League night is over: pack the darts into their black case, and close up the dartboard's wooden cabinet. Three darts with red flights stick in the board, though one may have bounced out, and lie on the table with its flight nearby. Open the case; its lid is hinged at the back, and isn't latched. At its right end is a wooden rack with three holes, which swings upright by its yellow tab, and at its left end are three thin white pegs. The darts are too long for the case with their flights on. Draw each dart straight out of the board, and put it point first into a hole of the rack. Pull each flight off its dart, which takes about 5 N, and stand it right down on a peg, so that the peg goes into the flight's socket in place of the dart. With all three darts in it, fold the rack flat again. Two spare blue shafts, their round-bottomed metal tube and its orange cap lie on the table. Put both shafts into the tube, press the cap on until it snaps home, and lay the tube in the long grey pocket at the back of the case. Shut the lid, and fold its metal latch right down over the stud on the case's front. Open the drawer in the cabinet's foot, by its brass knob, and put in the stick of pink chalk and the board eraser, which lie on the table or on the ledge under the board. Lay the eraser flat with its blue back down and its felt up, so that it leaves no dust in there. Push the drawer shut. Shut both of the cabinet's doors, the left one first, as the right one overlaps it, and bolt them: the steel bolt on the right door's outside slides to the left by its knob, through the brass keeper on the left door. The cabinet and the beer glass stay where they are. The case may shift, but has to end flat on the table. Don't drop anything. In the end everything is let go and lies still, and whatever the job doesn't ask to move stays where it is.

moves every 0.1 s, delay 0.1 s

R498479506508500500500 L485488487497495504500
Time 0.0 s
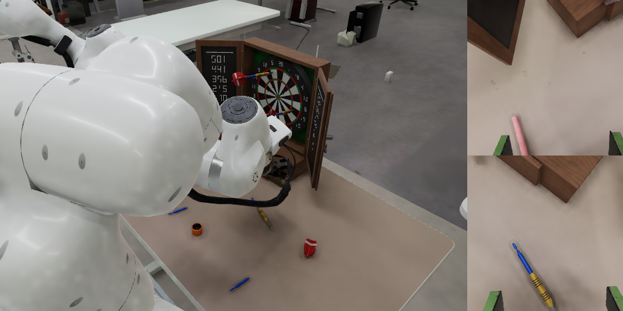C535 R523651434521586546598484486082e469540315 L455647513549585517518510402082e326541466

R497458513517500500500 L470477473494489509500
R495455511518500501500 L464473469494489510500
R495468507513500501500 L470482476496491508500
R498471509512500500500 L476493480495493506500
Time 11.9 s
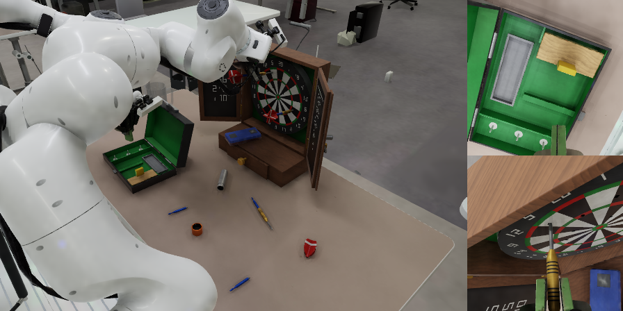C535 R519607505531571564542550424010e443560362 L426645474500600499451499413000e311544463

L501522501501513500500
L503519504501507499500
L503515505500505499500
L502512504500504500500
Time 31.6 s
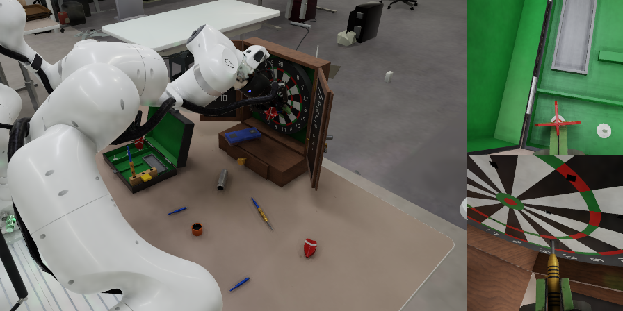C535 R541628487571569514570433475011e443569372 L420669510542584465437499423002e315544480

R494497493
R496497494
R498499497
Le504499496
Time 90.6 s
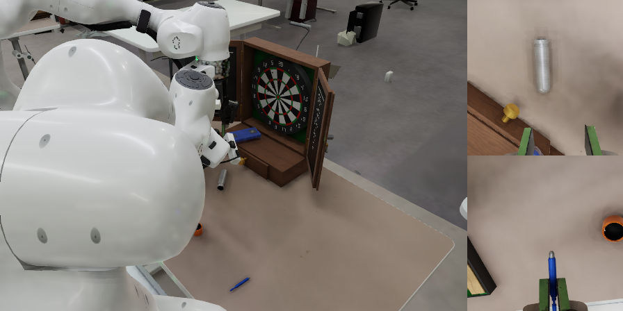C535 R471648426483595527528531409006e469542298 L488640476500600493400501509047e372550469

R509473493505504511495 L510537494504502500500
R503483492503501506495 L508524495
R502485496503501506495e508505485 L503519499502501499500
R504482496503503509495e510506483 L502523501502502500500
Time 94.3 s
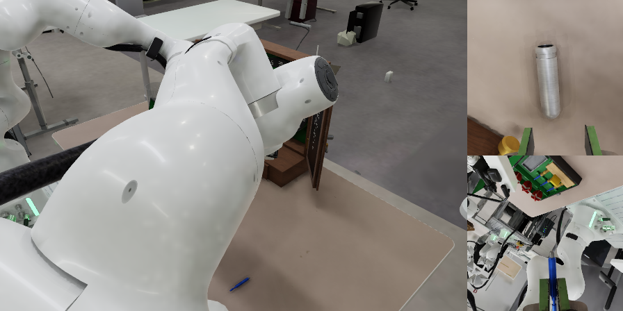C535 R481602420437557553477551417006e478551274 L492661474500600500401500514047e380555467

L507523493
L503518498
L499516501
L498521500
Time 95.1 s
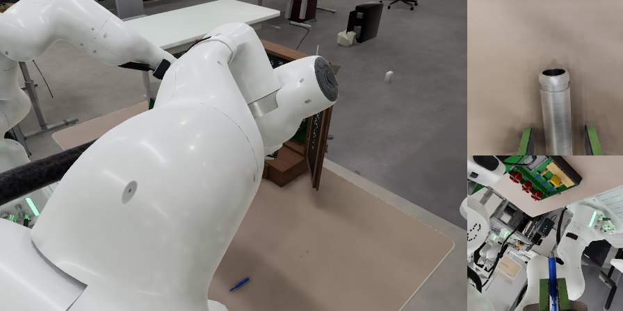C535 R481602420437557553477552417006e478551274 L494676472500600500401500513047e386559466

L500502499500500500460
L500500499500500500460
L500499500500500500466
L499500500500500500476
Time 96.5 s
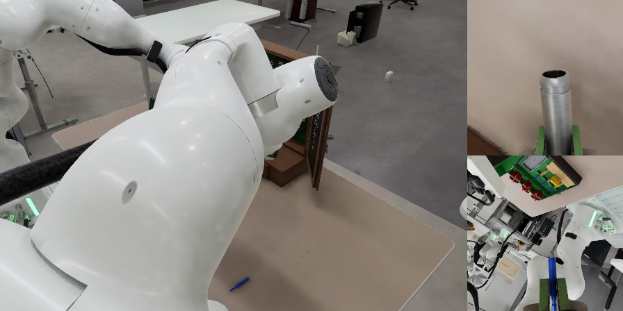C535 R481602420437557553477552417006e478551274 L494659468502597477401505514022e380555470

L500473475481503499490
L501475475480502499490
L501476473480502498490
L500478472481502498490
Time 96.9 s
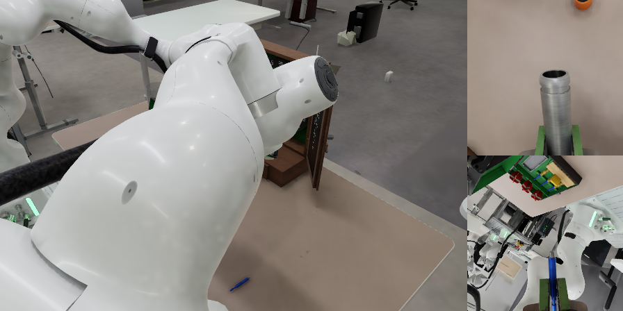C535 R481602420437557553477552417006e478551274 L494648457503587451402511515022e379554473

L499477471481502498490
L499477471481503498490
L499478472481503498490
L500479472481502498490
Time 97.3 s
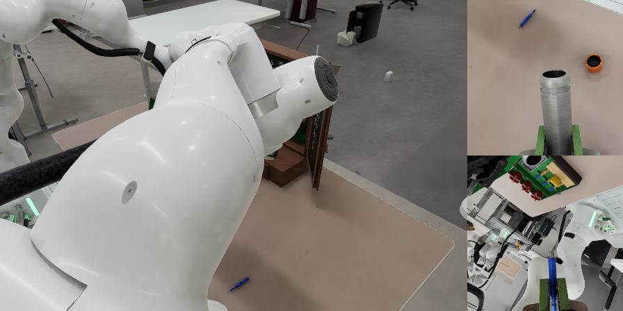C535 R481602420437557553477552417006e478551274 L493639445502570429403518514022e379554475

L500478471480502498490
L496472469484502498490
L493467467487501498490
L495477479494500499490
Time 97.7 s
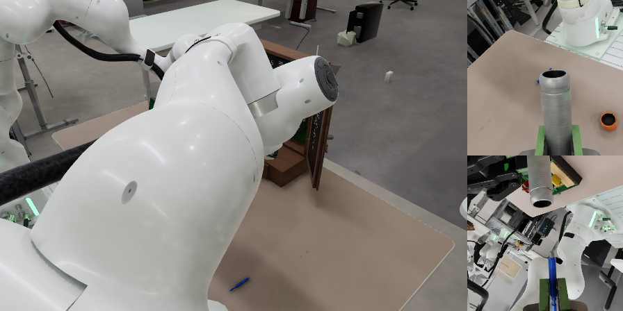C535 R481602420437557553477552417006e478551274 L492629432502550413404524512022e379554476

L498493495
L502502504
hold
L501498499
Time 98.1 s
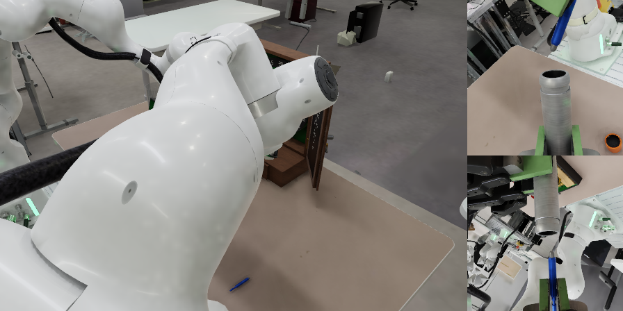C535 R481602420437557553477552417006e478551274 L491625429502547412404524511022e377553475

hold
hold
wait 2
R503500500503496507495
R505500499505492513495
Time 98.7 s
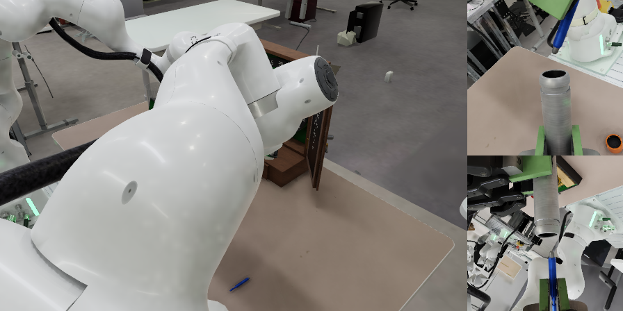C535 R480602420436556553477552418006e479551275 L491625429502547412404525511022e377553475

R509502500506489516495
R508500503505489515495
R506499502505489515495
R508500501505490515495
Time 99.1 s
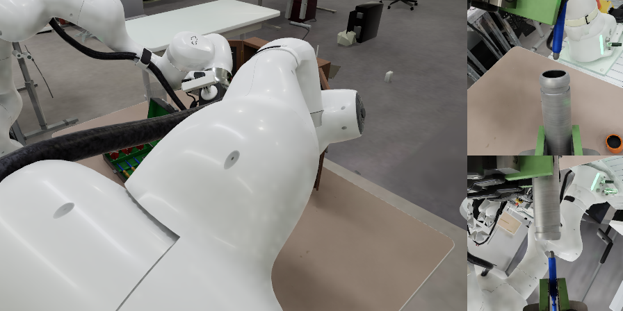C535 R483602419419536546477553418006e487549282 L491625429502547412404525511022e377553475

R507503502503494509495
R505505505501498502495
R502506505
R503507504
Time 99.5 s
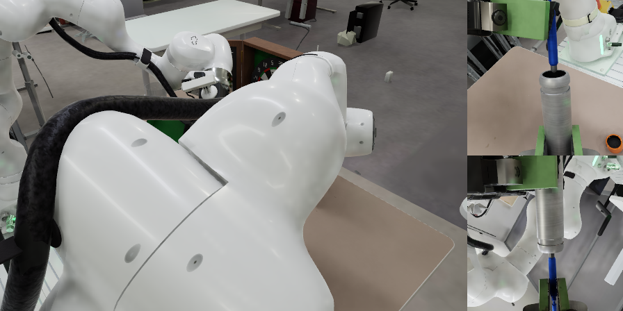C535 R485604420413526541477553418006e493547291 L491625429502547412404525511022e377553475

R503508504
R503506505
R503505505
R503506504
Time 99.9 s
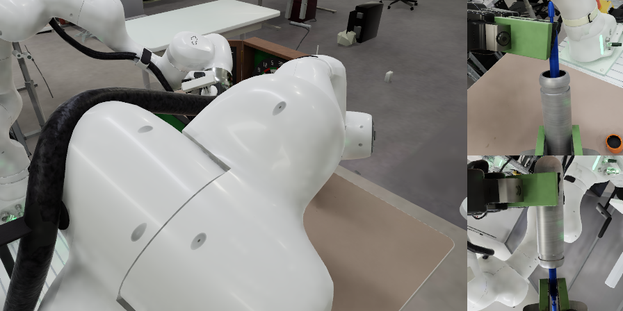C535 R486607421413526542477553418006e493546294 L491625429502547412404525511022e377553475

R502505503
R502502501
hold
hold
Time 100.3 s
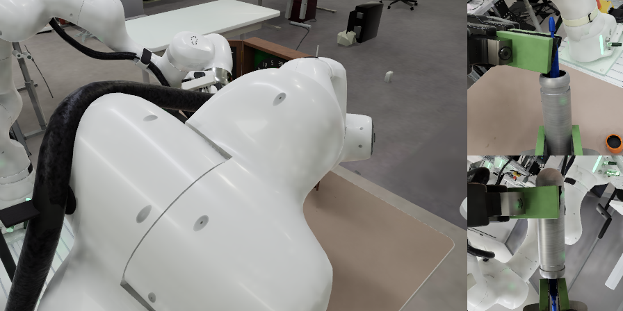C535 R486608422413526542477553418006e493545296 L491625429502547412404525511022e377553475

hold
R501500500500499500519
R500501501500500500519
R500501501500500500518
R500501500500500500509
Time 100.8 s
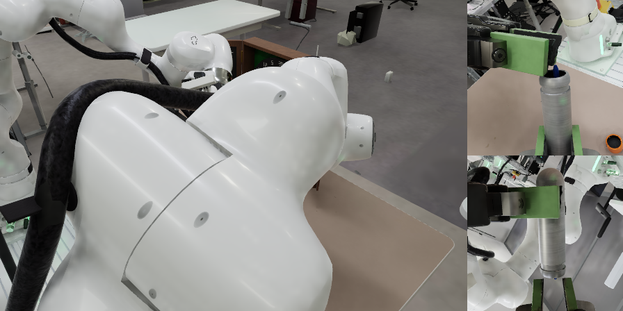C535 R486608422413526541477553418020e493545296 L491625429502547412404525511022e377553475

hold
hold
hold
hold
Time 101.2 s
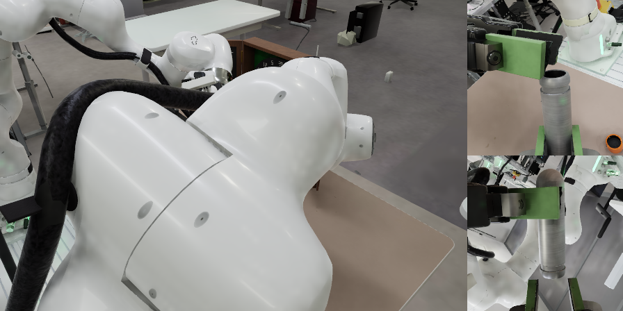C535 R486608422413526541477553418025e493546295 L491625429502547412404525511022e377553475

R500487492
R501474483
R504468476503499496500
R506475476506498493500
R505491483509496490500
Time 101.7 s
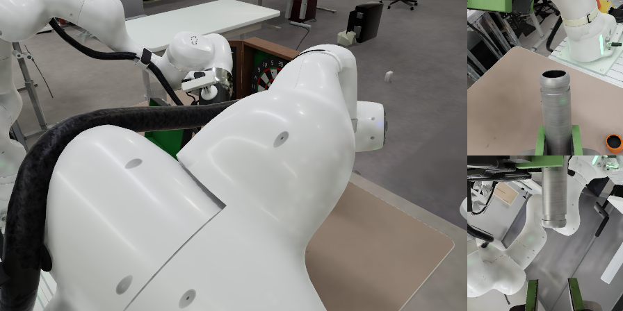C535 R488598416413527541480557420025e492548287 L491625429502547412404525511022e377553475

R507501488511494488500
R508506490512493488500
R508506490512493488500
R508507489512493488500
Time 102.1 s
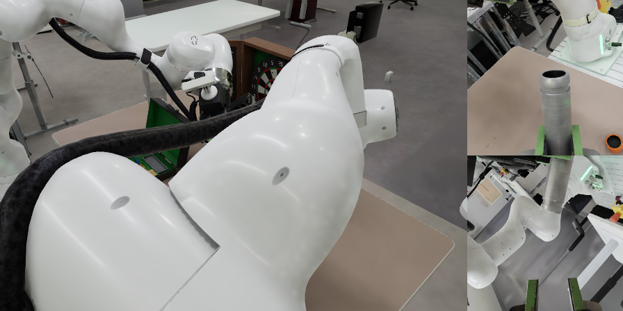C535 R490598411415535539498572431025e492550282 L491625429502547412404525511022e377553475

R508508490512493487500
R508509491512492487500
R507510492511492488500
R506510492511492488500
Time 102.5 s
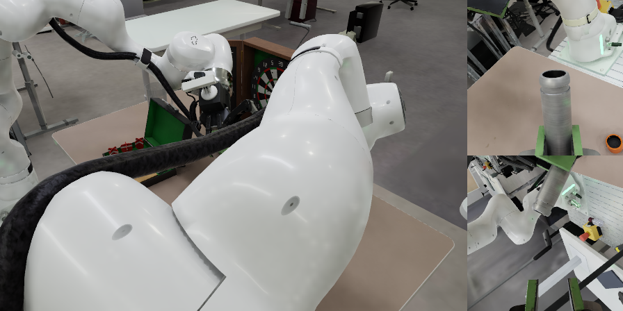C535 R494602407418544536519582446025e492552279 L491625429502547412404525511022e377553475

R506510492511492488500
R506511492511491488500
R506512493511490489500
R506512493511490489500
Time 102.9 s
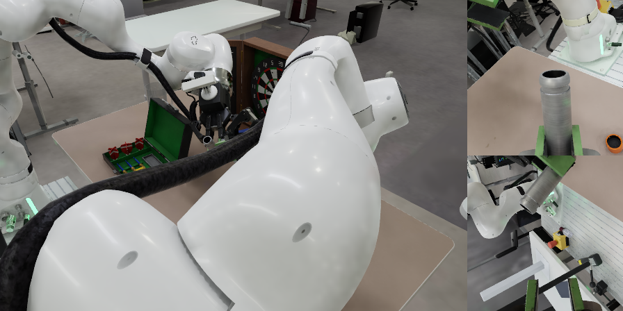C535 R496606403421552533540584464025e493554276 L491625429502547412404525511022e377553475

R506511493511490489500
R506511493511490489500e500504494
R505512493511489489500e500503495
R505513494510489489500
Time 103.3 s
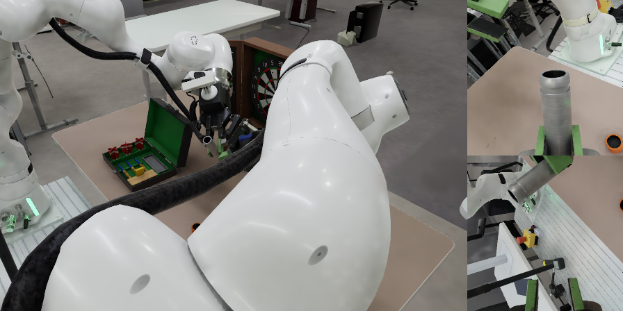C535 R498611400425559530558581486025e495555274 L491625429502547412404525511022e377553475

R505512493510489489500
R505512494510489489500
R505512494510488489500
R505513494509487490500
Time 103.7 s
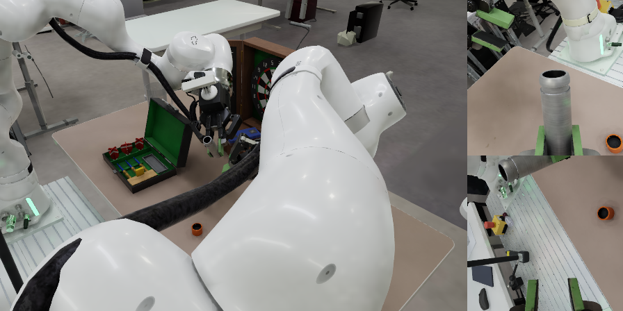C535 R500616398430566526570570509025e496557273 L491625429502547412404525511022e377553475

R505512494509487490500
R506512494509487490500
R505512494509488490500
R505513494508487491500
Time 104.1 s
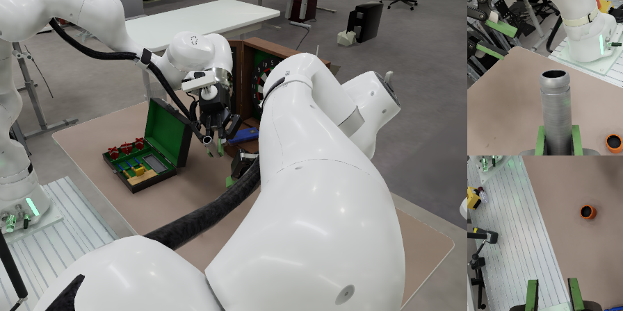C535 R503622395436574522576555536025e498559271 L491625429502547412404525511022e377553475

R505513495508486491500
R505512495508486491500
R505512495508486491500
R505513494508486491500
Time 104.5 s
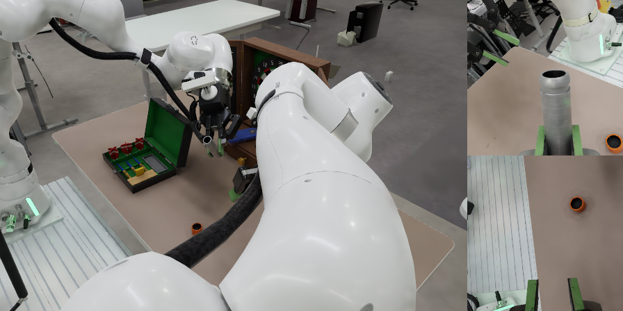C535 R504627393441579518572542555025e500561270 L491625429502547412404525511022e377553475

R505513495508485492500
R504513495507485492500
R505513495507485492500
R505512495507485492500
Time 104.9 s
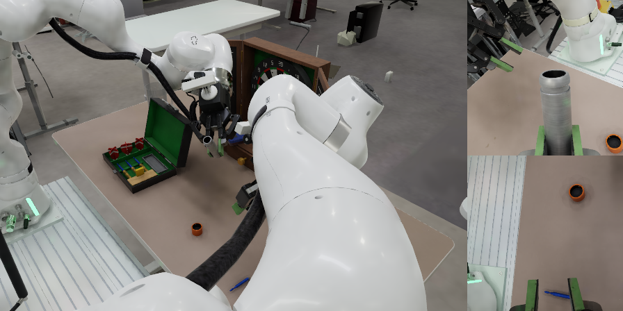C535 R506633390447584513561526575025e502563268 L491625429502547412404525511022e377553475

R505512495506485492500e502503498
R504513495506484492500e502502499
R504513496505484492500
R504513496505484493500
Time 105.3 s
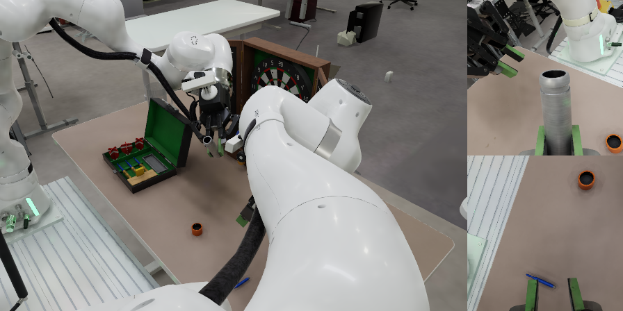C535 R508638388454589509543513589025e504565267 L491625429502547412404525511022e377553475

R505512496505484493500
R505513496505484494500
R504513496505483494500
R503512497504484494500
